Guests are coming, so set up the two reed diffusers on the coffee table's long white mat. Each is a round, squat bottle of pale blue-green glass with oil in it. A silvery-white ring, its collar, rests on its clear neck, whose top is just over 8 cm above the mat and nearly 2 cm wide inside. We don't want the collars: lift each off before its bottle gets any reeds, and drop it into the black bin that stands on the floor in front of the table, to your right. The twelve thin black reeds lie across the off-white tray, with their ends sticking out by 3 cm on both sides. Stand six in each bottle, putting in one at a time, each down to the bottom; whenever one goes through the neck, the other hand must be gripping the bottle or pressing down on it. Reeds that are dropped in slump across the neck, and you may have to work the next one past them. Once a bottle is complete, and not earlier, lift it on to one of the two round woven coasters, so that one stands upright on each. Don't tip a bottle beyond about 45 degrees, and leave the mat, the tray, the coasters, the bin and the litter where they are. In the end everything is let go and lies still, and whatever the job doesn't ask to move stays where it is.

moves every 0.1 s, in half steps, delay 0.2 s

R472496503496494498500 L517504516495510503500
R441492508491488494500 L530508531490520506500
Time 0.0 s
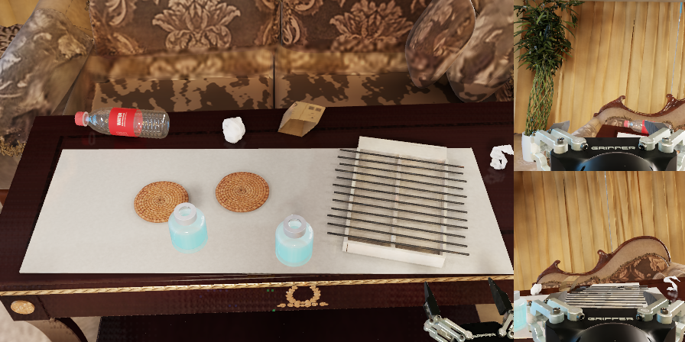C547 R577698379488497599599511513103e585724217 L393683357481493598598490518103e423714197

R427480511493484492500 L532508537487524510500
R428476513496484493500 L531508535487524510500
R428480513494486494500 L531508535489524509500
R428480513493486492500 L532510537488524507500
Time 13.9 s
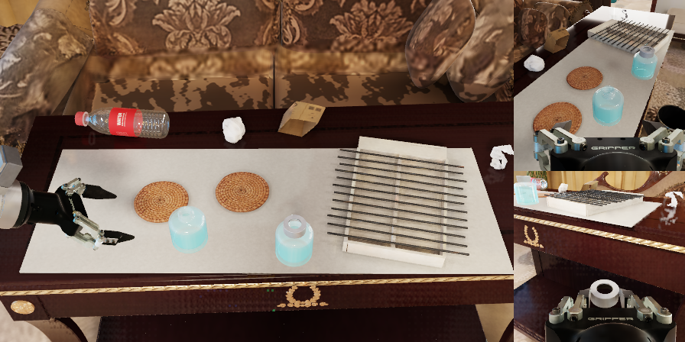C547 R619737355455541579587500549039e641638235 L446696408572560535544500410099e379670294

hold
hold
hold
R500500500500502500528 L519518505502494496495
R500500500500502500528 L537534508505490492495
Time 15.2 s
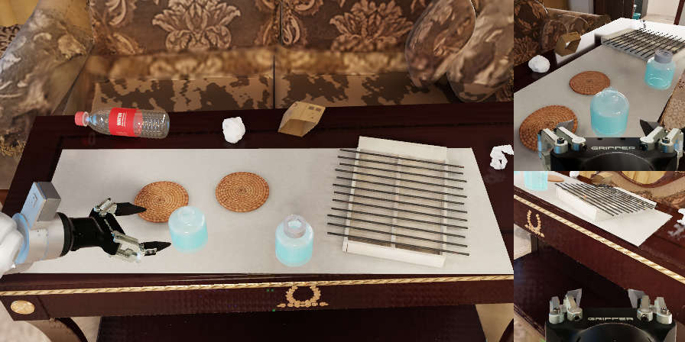C547 R616727360460550577581480555066e639635229 L458708412571551548556500417093e379679289

R476430552512488467494 L550534524
R473436552511488468494 L544536527
R468444552512486469490 L535524523
R468450555512486469493 L525518518e512496521
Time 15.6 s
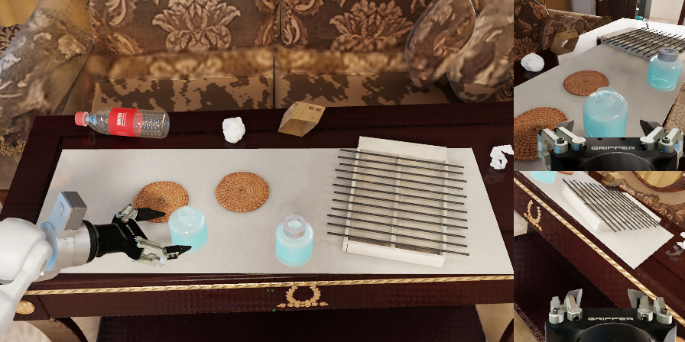C547 R613718366466556576570462560063e639635228 L467714415571550549557500418093e383683292

R468462555511488468488 L511508510500498500465e502488511
R465466554512488469491 L504504502501500502465
R464474552512486469484 L500502500501500502475
R466480556511486468488 L502502499500500500491
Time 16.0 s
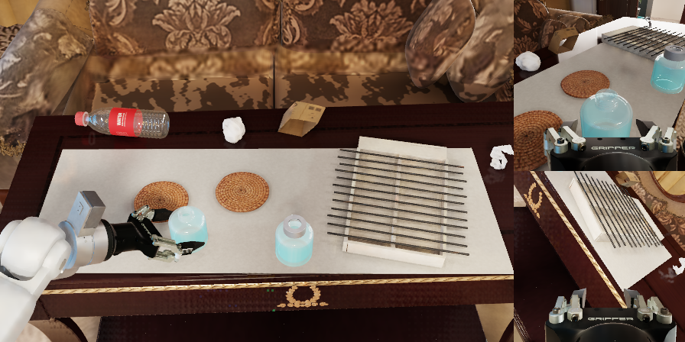C547 R608713376473560575553444564051e641639234 L471717418571549550558500418075e385684295

R466484551508488471483 L502502499500500500491
R469484545510490478488 L502502499500500500491
R475484536507492481493
R484484524505496490500 Le495486503
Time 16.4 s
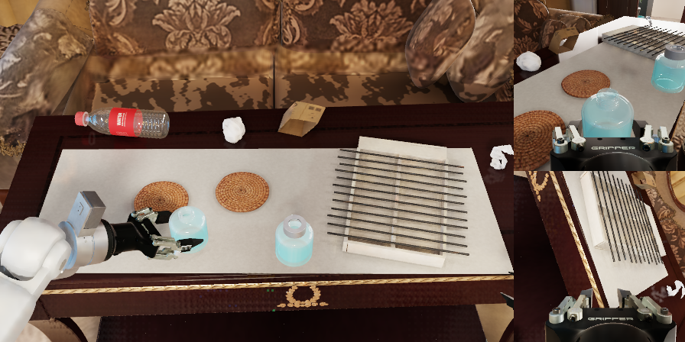C547 R602712385480562576533431565032e642645242 L471717419571549550558500418068e385683296

R486482523506496491489 Le493482504
R490486522507496489489
R486484523506496491492
R489484521505496492500
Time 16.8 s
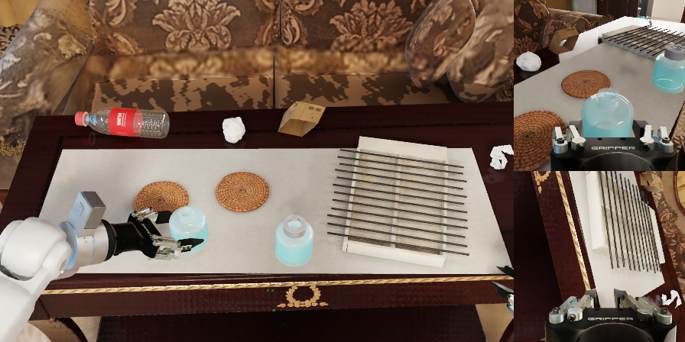C547 R600713389483562576524427564022e642648247 L471717419571549550558500418068e384682296

R489484521505496492500
R492484521506496491500
R491484520506496491500
R495484515504498495500
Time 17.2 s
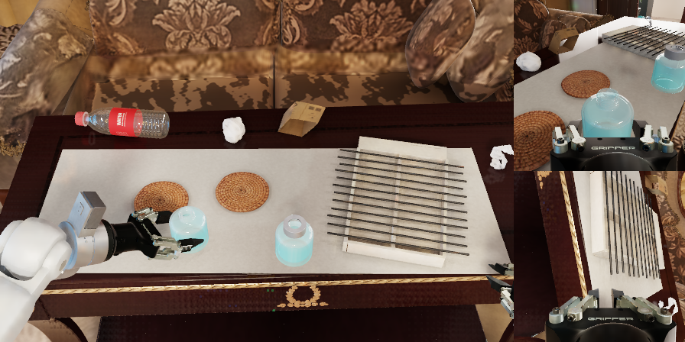C547 R597713391485562577518425564017e642650250 L471717419571549550558500418068e384681296

R497484511 Le498488504
R501482509 Le498488504
R501482509
R501482509
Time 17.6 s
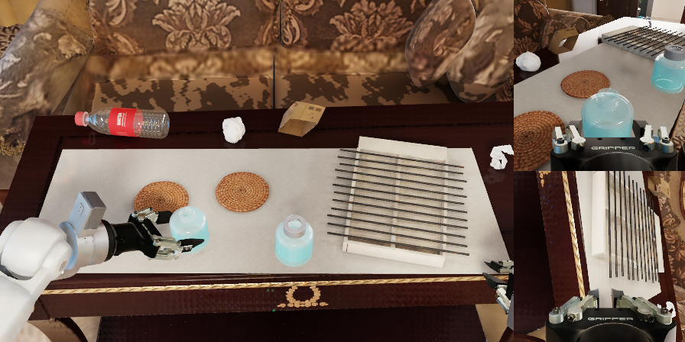C547 R596713392486563577515425564017e642651252 L471717418571549550558500418068e384680296

R499488505
R499494503
R499496503
hold
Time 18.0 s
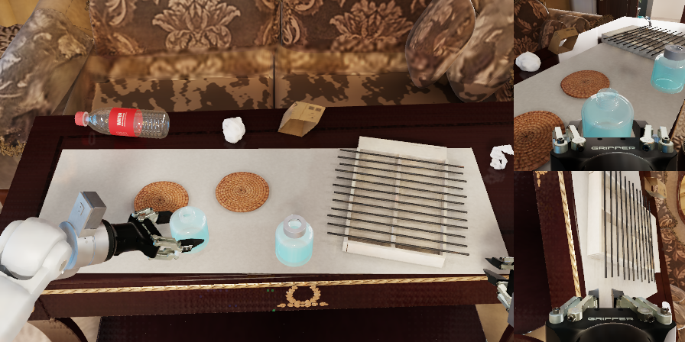C547 R597711393486562578514424563017e642651252 L471717418571549550558500418068e384680296

hold
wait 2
R483510518
R466520537
R466526537
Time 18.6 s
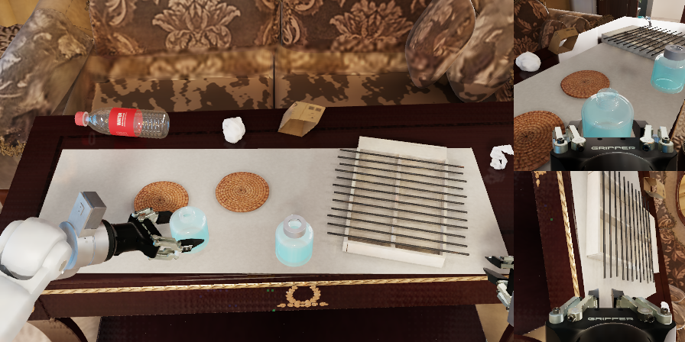C547 R596711394486561578514423563017e642651253 L471717418571549550558500418068e384680296

R483524529
R493522523
R493520519
R496514512
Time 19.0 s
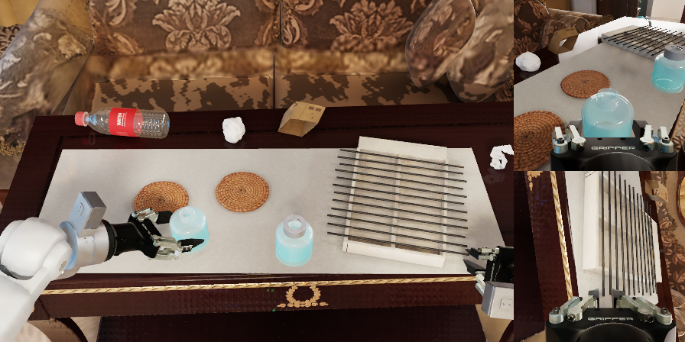C547 R590715401486561578514423562017e641656261 L471717418571549550558500418068e384680296

R499510505
R501506502500500500484
R502506499500500500484
R502506499497500499492
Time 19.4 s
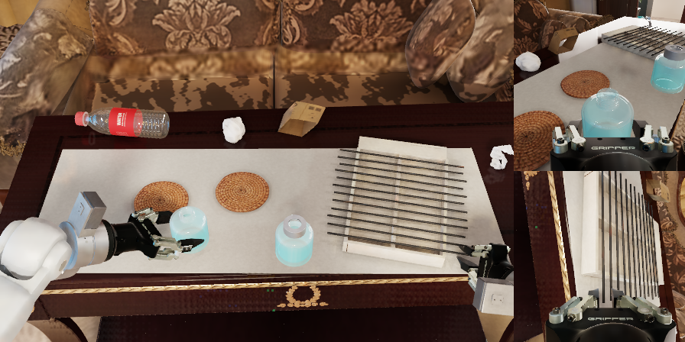C547 R589717403486561578514423562013e640658264 L471717418571549550558500418068e384680296

R502508496
R502504499
hold
R502456511503494493499
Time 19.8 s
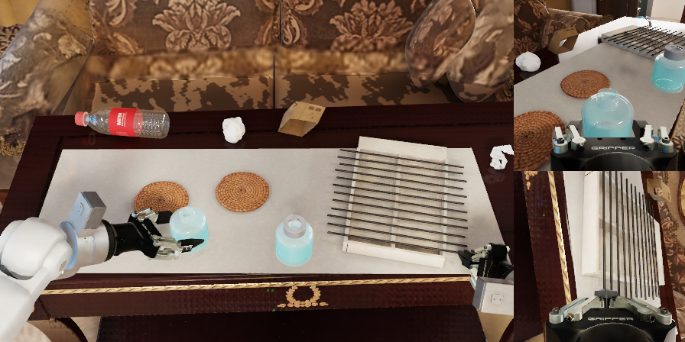C547 R589717403486561578514423563002e640658265 L471717418571549550558500418068e384680296

R502410522507488489499
R500378535512486486499
R500378535512486486499
R497426523508492493499
R501470509
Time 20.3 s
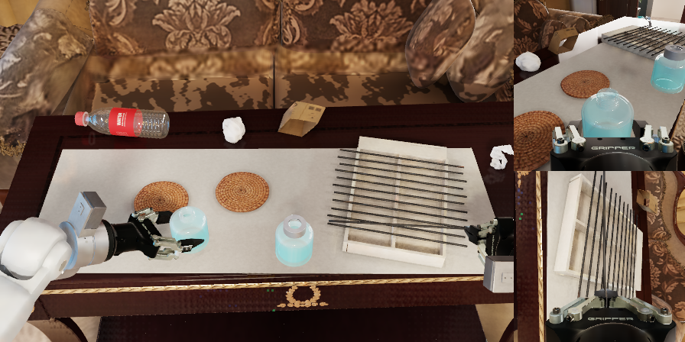C547 R589701407484559579502420560002e640656265 L471717418571549550558500418068e384680296

hold
hold
hold
R485460518505490490499
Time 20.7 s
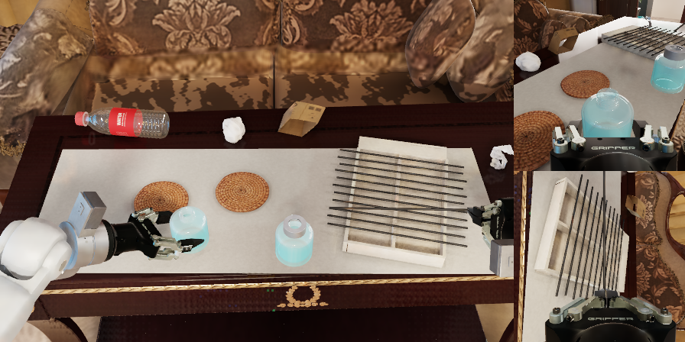C547 R589695409484558580499419558002e640656267 L471717418571549550558500418068e384680296

R473420537512480481499
R463418543516480481499
R464442541515482482499
R455460534510482482499
R457458533510484482499
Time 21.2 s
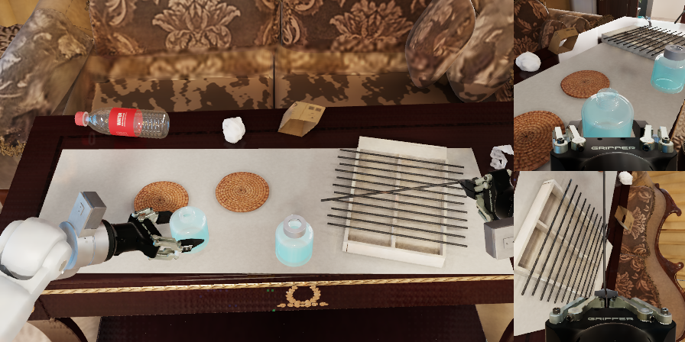C547 R583682416481553582481416550002e638655273 L471717418571549550558500418068e384680296

R451456532510482482499
R453458531510482482499
R452460529511484484499e480508540
R451462527511484484499e480508540
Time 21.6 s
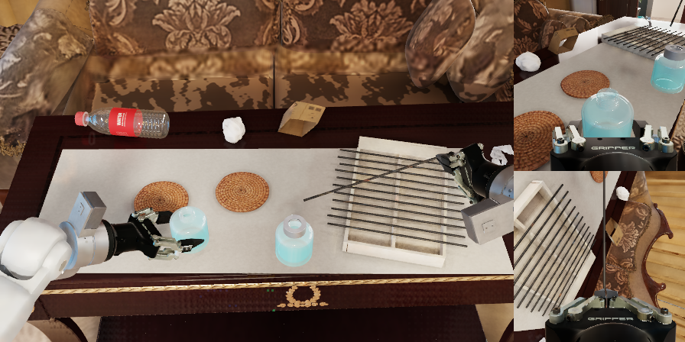C547 R573674423477550584464416540002e635655282 L471717418571549550558500418068e384680296

R446468523510482485499
R448472522508484483499
R447460521511484484499
R443464518511484484499
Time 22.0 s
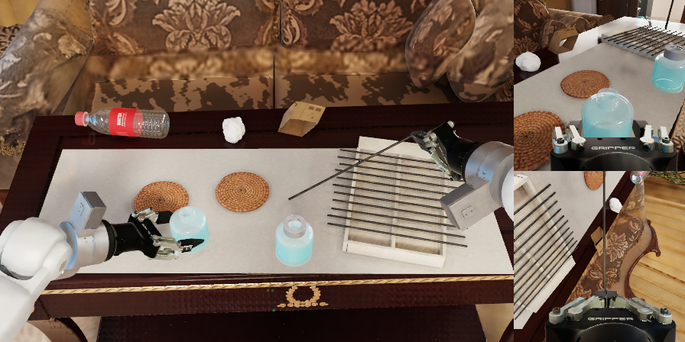C547 R563666428472546584449419528002e631656290 L471717418571549550558500418068e384680296

R444466515511484484499
R438466514510482482499
R439466511510484482499
R438466510511484484499
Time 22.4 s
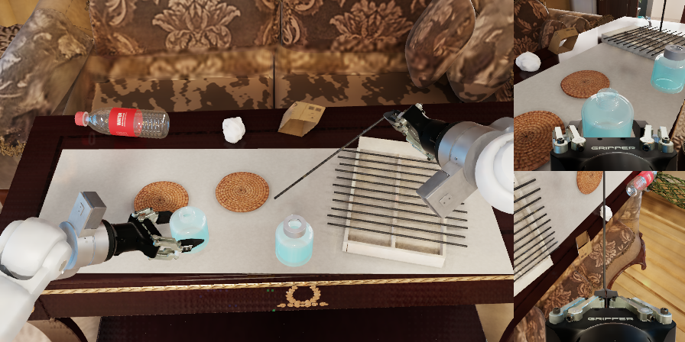C547 R551659431468543584436425514002e627654298 L471717418571549550558500418068e384680296

R438472505510484485499e475498532
R438474505510484485499e473500533
R436474502510484485499
R436476502510484485499
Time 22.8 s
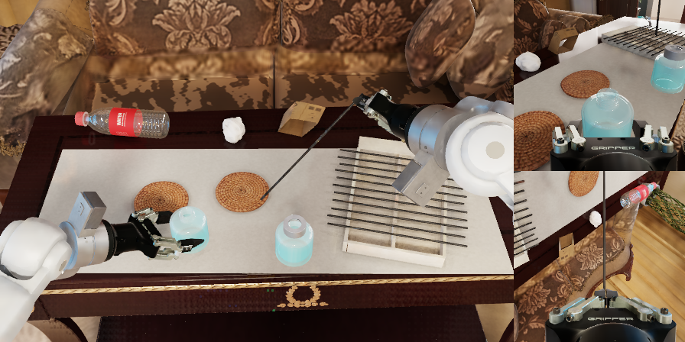C547 R538652433463541583426433500002e622651305 L471717418571549550558500418068e384680296

R433472498511484484499
R435478497510484485499
R433478494510484485499
R436480495511484484499
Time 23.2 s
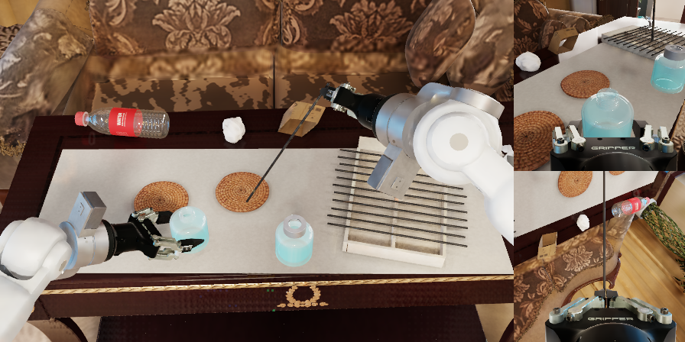C547 R524648432458540582419443487002e616649311 L471717418571549550558500418068e384680296

R432480492510484485499
R435484493510484485499
R431482490510484485499
R435488490508486483499
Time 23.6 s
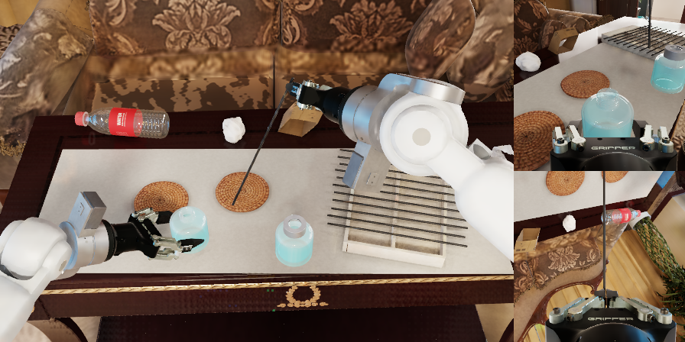C547 R510644431453539579416454473002e610646316 L471717418571549550558500418068e384680296

R432486488510484485499
R433490489510484485499
R434494491510486485499
R433494489510486485499
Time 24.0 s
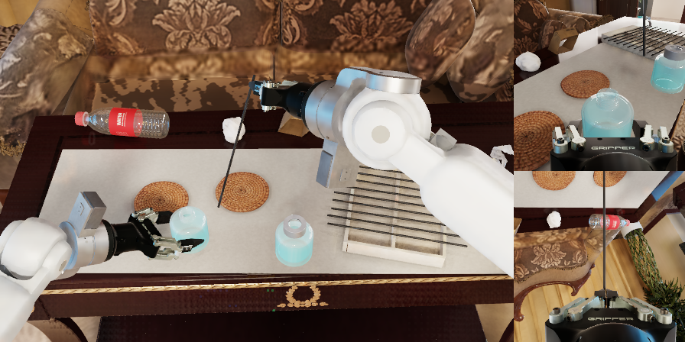C547 R496641429449539577415466461002e604642320 L471717418571549550558500418068e384680296

R432496488508484483499
R433498489508484483499e464460515
R438500494508486486499e469458510
R451502497509490488499
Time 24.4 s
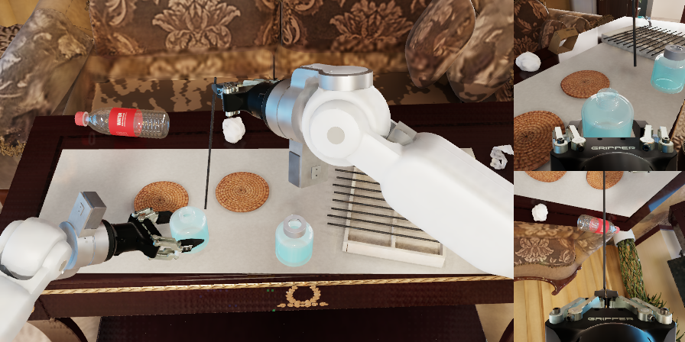C547 R482640426445540573417479449002e597638324 L471717418571549550558500418068e384680296

R462504495506492491499
R479504496501496495499
R483502499501496495499e491466496
R480500498504496495499e490460495
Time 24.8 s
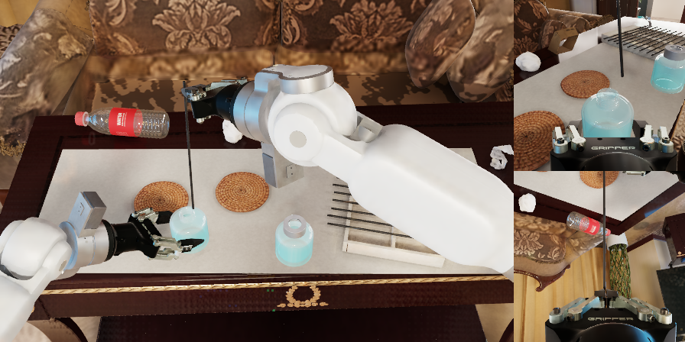C547 R472641425443541571419488442002e591632326 L471717418571549550558500418068e384680296

R482500497504496495499
R485504498502496496499
R487502498502496496499
R486502497502496496499e491472496
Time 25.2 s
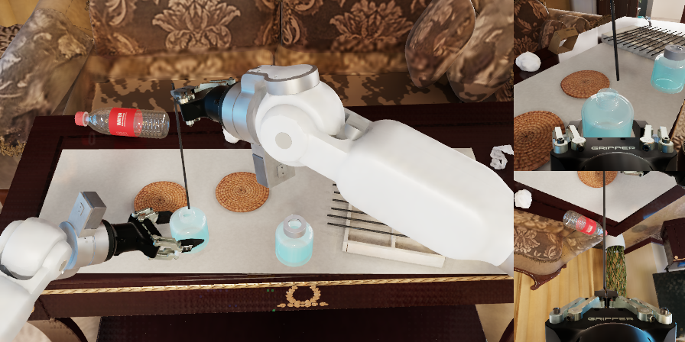C547 R468641424442541570421492440002e589627326 L471717418571549550558500418068e384680296

R486500499502498496499e490468495
R488500500501498495499
R493502500
hold
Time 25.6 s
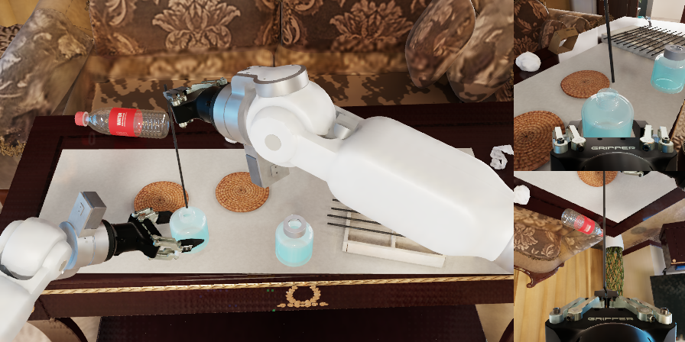C547 R465641423442542570422495438002e587624326 L471717418571549550558500418068e384680296

hold
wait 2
R499504503
R497508507
R497514507
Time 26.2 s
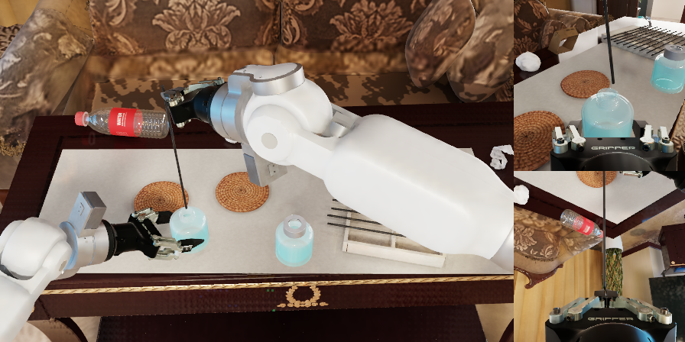C547 R464641424442542569422496437002e586623326 L471717418571549550558500418068e384680296

R496518505
R498524501e501492497
R499528498e502492496
R501520497
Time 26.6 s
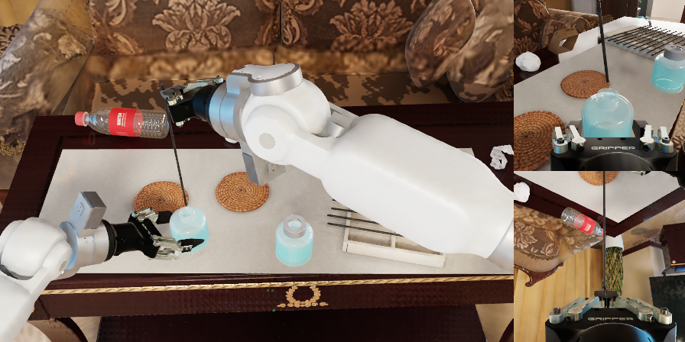C547 R464642425442541570422496437002e586623326 L471717418571549550558500418068e384680296

R501512497
R501516497
R501520497
R501524497
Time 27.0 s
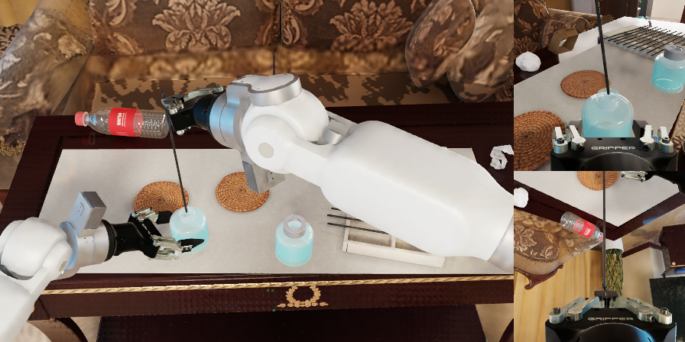C547 R464645424442542570422496437002e586622326 L471717418571549550558500418068e384680296

R502530499
R502534499
R501532497e504504500
R502532499e504502500
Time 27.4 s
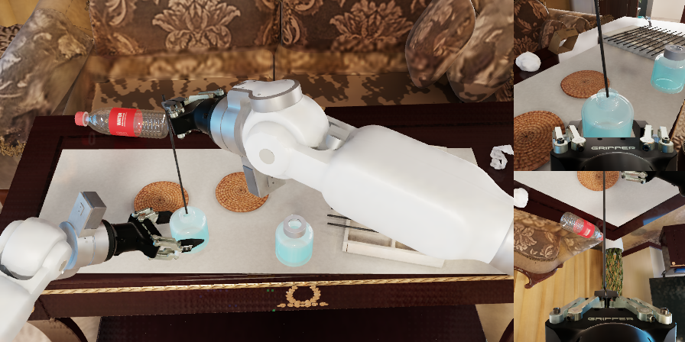C547 R464647424441541570422496437002e586623326 L471717418571549550558500418068e384680296

R501526497
R501518497
R501520497
R501526497
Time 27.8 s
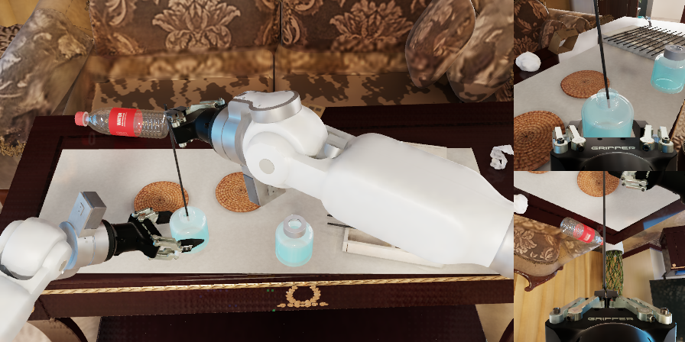C547 R464651424442542570422496437002e587623326 L471717418571549550558500418068e384680296

R501530497
R502534496
R503532498
R501532497
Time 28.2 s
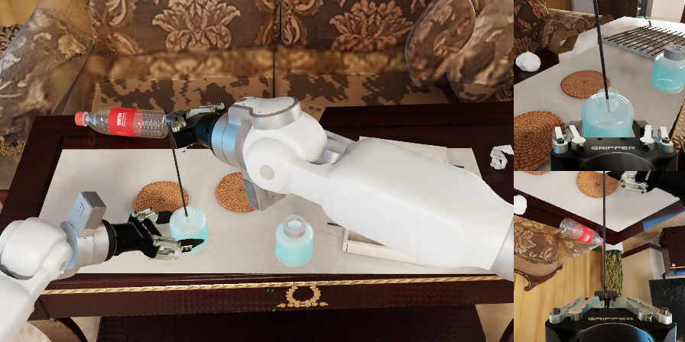C547 R464653424441541570422496437002e587624326 L471717418571549550558500418068e384680296

R501532497
R502532496
R503532498
R503530498
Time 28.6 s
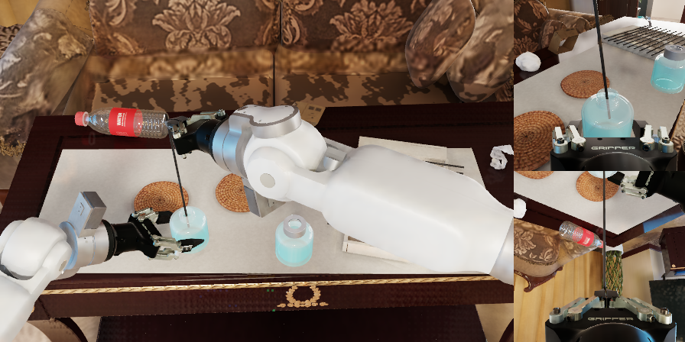C547 R464656423441541570422496437002e588625326 L471717418571549550558500418068e384680296

R502530499
R501532497
R501532497
R502532496
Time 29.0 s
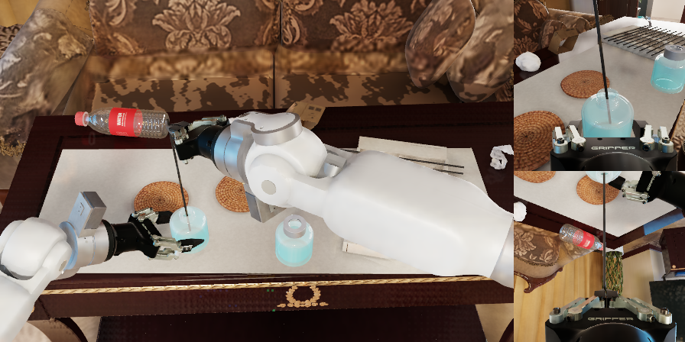C547 R464658423441541570422496437002e588626326 L471717418571549550558500418068e384680296

R503532498
R502526496
R501520497
R502516499
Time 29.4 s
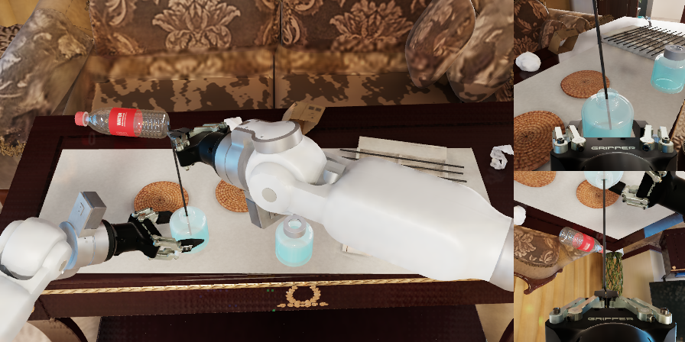C547 R464661423441541570422496437002e588627326 L471717418571549550558500418068e384680296

R502516499
R502516499
R500516500
R500510500
R500506500
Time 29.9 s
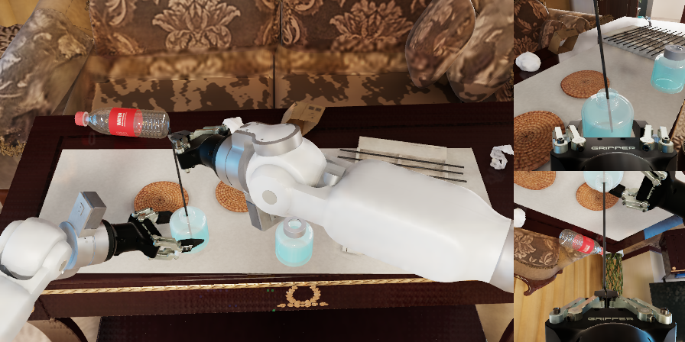C547 R464662423441542570422496437002e588628326 L471717418571549550558500418068e384680296

hold
hold
hold
hold
